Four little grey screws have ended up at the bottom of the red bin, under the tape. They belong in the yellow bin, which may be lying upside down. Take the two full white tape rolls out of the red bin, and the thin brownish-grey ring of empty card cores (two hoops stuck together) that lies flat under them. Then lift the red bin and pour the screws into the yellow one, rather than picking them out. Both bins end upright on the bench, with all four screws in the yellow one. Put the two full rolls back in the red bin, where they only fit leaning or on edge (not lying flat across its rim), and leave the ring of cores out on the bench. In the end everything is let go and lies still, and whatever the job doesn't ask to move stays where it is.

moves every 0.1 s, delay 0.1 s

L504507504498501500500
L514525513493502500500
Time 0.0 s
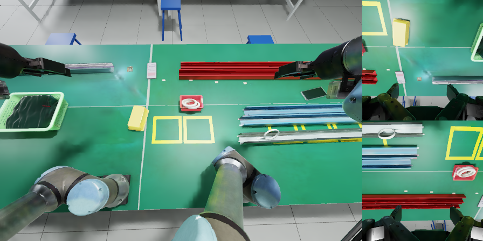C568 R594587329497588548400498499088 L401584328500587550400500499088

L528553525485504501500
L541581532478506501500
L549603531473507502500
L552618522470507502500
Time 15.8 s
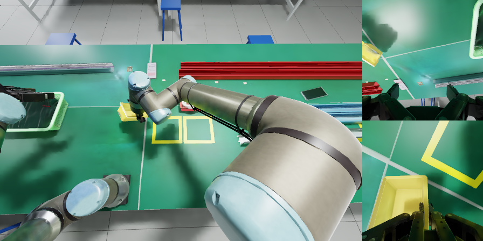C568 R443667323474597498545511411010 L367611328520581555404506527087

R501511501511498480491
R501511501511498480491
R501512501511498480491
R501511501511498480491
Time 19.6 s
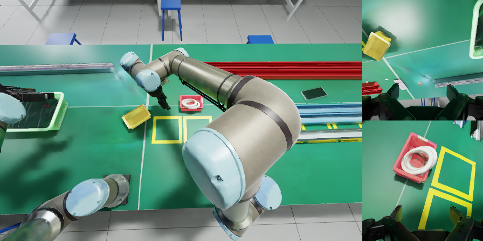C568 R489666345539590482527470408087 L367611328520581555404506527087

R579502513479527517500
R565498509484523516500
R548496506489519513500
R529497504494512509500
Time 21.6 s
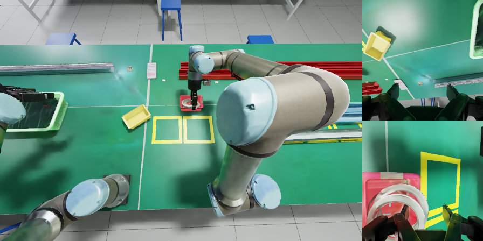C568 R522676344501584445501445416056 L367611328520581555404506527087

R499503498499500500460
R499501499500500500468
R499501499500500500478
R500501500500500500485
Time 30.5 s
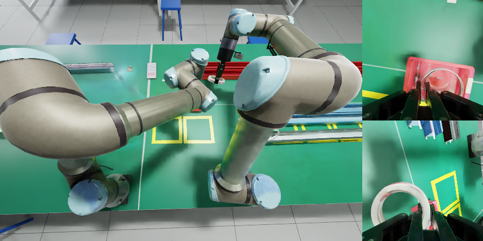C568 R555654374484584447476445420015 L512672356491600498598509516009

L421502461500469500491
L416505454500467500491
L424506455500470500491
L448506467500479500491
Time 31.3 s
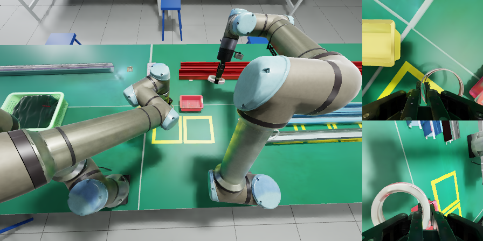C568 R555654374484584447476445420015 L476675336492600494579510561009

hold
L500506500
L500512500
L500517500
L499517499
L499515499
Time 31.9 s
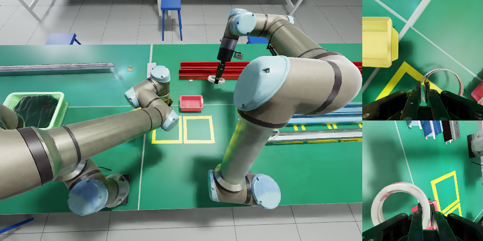C568 R555654374484584447476445420015 L476679336493600494579509561009

L499516499
L500516500
L500518500
L500517500
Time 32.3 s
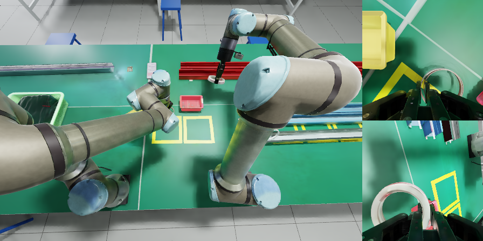C568 R555654374484584447476445420015 L476684336493600494579509561009

L499516499
L499511499
L499508499
L500504500500500500522
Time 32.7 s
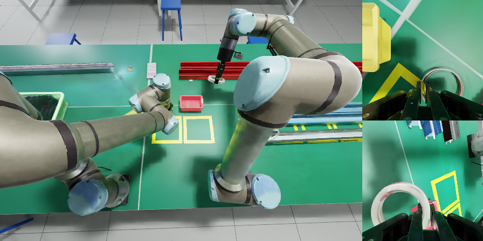C568 R555654374484584447476445420015 L476689336493600494579509561009

L500503500500500500522
L500501500500500500522
L499501499500500500511
L499490499
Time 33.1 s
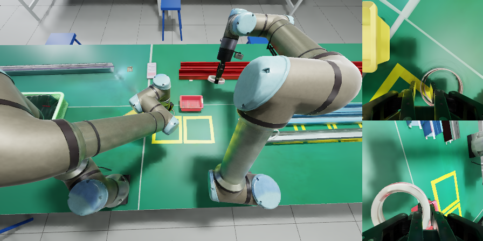C568 R555654374484584447476445420015 L476690336493600494579509561030

L500479499
L501462500499497497510
L501454501499494495510
L501448501498491493509
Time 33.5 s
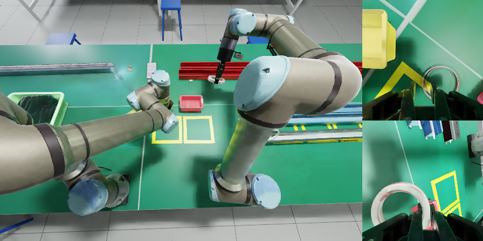C568 R555654374484584447476445420015 L476682336494600493578509562035

L501448501498491493500
L501466501498494495500
L501484501499498498500
hold
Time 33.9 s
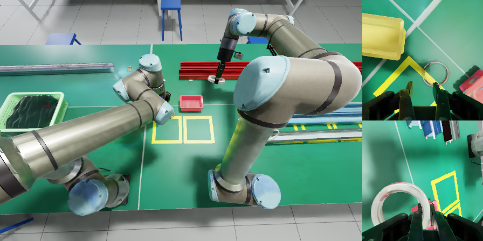C568 R555654374484584447476445420015 L476666336502600491572505569040

hold
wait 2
L503501501501499499500
L510505503501495497500
L520509507501490493500
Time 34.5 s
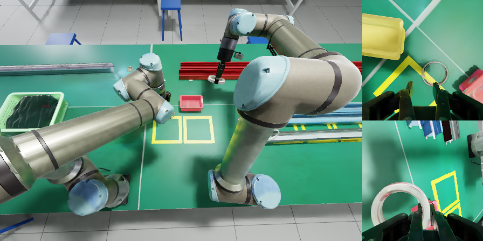C568 R555654374484584447476445420015 L477666337503600491572504570040

L530513510500485489500
L537515514499481486500
L541516515498478484500
L544515515497476482500
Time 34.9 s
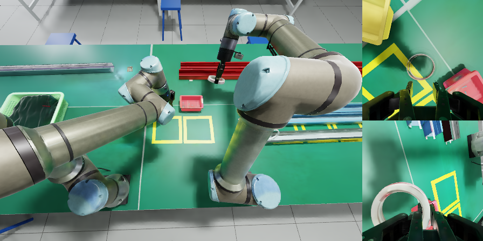C568 R555654374484584447476445420015 L488670341518598494557495582040

L545513514496476480500
L543510512494476480500
L539508510492478480500
L534504507491480480500
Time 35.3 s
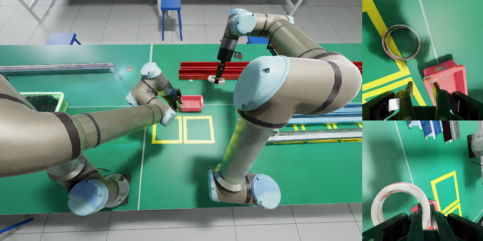C568 R555654374484584447476445420015 L504675346543590498528489595040

L529502504491483481500
L523500501492486484500
L518500500492489487500
L512499499494492490500
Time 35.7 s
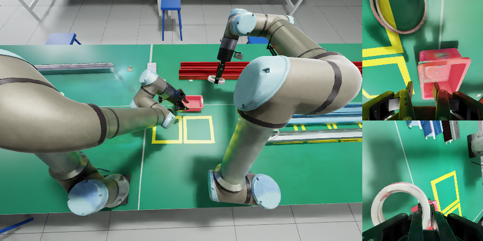C568 R555654374484584447476445420015 L515675347562578500506495600040

L507500499495495494500
L502500499498498497500
hold
hold
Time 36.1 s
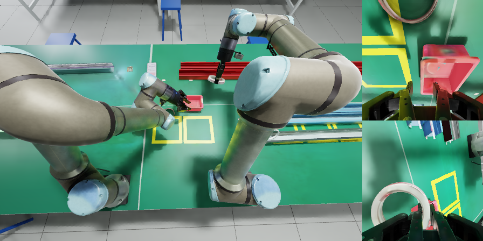C568 R555654374484584447476445420015 L517675347568573500500500600040

hold
hold
L498506499
L498512499
L498515499
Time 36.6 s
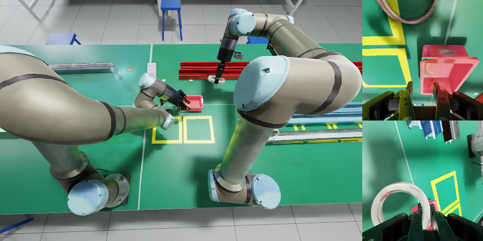C568 R555654374484584447476445420015 L517676347568573500500500600040

L499515500
L499515500
L499515500
L500511499500499500460
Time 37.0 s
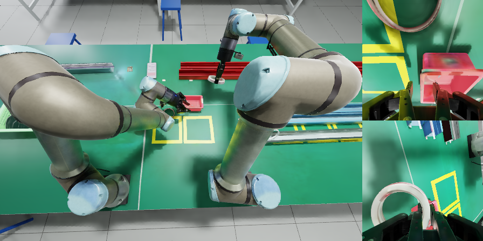C568 R555654374484584447476445420015 L517681347568573500500500600040

L500507500500499500460
L500503500500500500462
L500502500500500500477
L500500500500500500492
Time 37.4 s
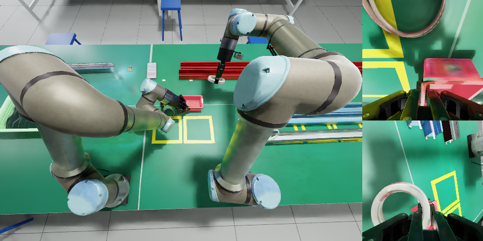C568 R555654374484584447476445420015 L516684347568573500500500600008

L501500500500500500492
L501483500500500500492
L501466500
L501445500
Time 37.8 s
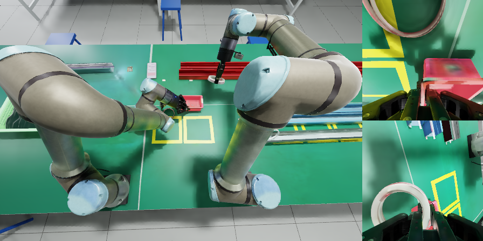C568 R555654374484584447476445420015 L516681347568573500500501600008

L501438501
L501456501
L501479501
hold
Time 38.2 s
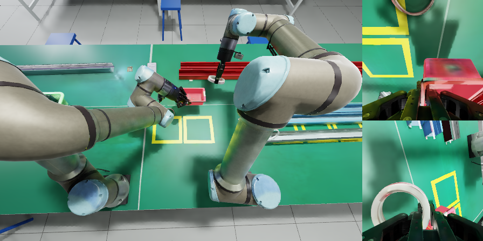C568 R555654374484584447476445420015 L516664347568573500500500600008

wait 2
L498499501501501501493
L490499502504502504493
L478498503509503508492
L465497505513504513493
L452496504516506517493
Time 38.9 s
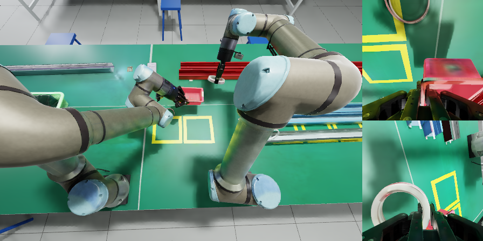C568 R555654374484584447476445420015 L512664347563577503502494600008

L441495503518509521493
L429493500519512525493
L419492498519515528493
L411489495518517531493
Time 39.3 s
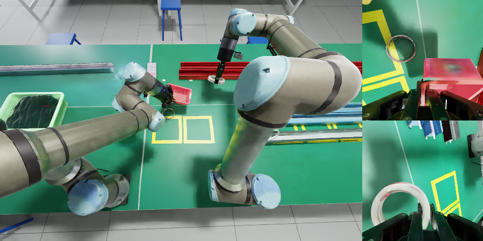C568 R555654374484584447476445420015 L490662348541590516519475595008

L406487492516518532493
L403484489514519534493
L405483486511520534493
L409482485509520533493
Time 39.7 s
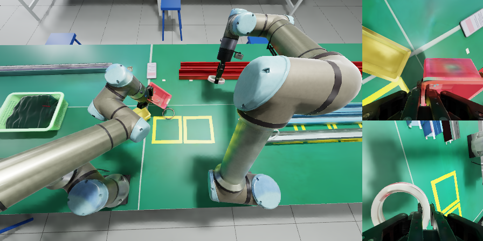C568 R555654374484584447476445420015 L456658345508596528551472581008

L417481485506519530493
L427482486504516527493
L440484488502513523493
L456488490501510518493
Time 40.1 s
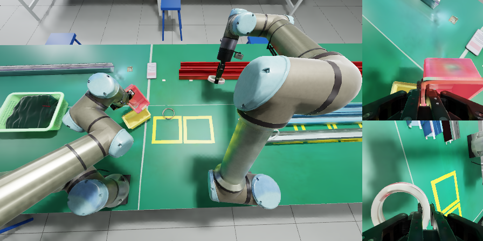C568 R555654374484584447476445420015 L427651340480591537575490565008

L473492493500507511493
L488496497500503505493
L497499499
hold
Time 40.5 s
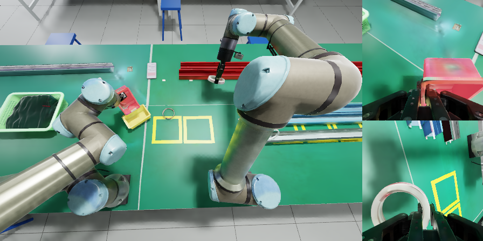C568 R555654374484584447476445420015 L418649338471587539581500559008

hold
hold
L502502496505500504493
L505504492511500508492
L506504492512500509493
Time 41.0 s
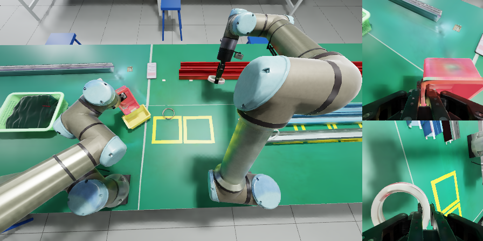C568 R555654374484584447476445420015 L418649337469585542580500559008

L507504492512500509493
L507505491512500509493
L507505491511500508493
L506503492512500508493
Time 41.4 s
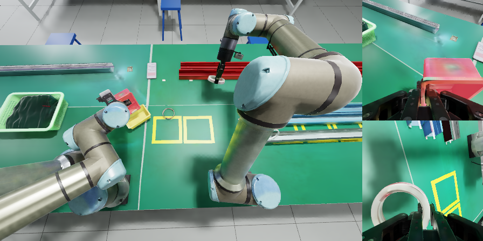C568 R555654374484584447476445420015 L420651334460574554580500559008

L507502491513500510493
L507502492512501508493
L507501492512500509493
L506501490513500509493
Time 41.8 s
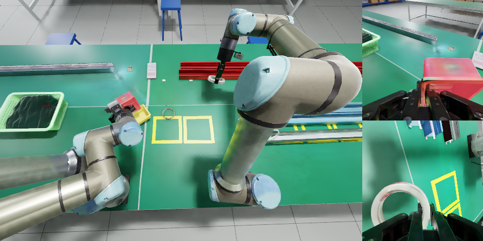C568 R555654374484584447476445420015 L423652331452560564581500559008

L507501491512500508493
L507501491512500508493
L507502491513500510493
L507502492511500509493
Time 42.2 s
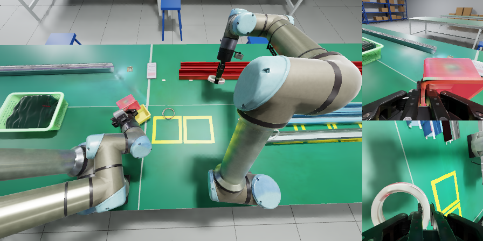C568 R555654374484584447476445420015 L425652328447544572580500560008

L507502492511500508493
L507503491512500509493
L508502491512500508493
L507504492512500508493
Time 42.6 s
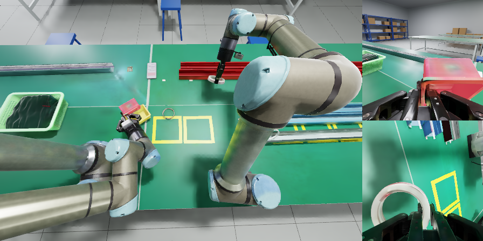C568 R555654374484584447476445420015 L427653324443526578580500559008

L507505491513500509493
L506505492511500509493
L506505492511500509493
L507506491512500509493
